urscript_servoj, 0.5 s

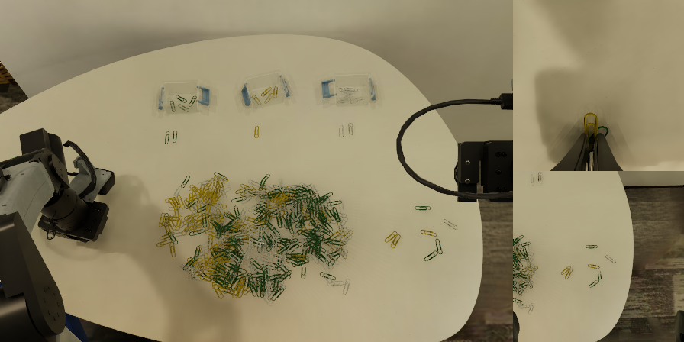R joints -14 78 98 -85 -5 -12, 273 -281 293, 43 -1 -90, -1 -100 0, 98. L joints 21 104 64 -50 0 34, 289 337 14, 0 -1 -100, -23 -97 1, 7. Camera 3 -5 853, 44 4 -90, 2 -100 -4
servoj([-0.2375, 1.3585, 1.7032, -1.4793, -0.0955, -0.2083]) # right
rq_move(0) # right
servoj([0.3611, 1.8226, 1.1100, -0.8648, 0.0004, 0.5879]) # left
rq_move(238) # left

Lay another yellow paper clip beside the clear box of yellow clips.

servoj([0.3605, 1.7998, 1.1494, -0.9306, -0.0026, 0.5873]) # left
rq_move(246) # left
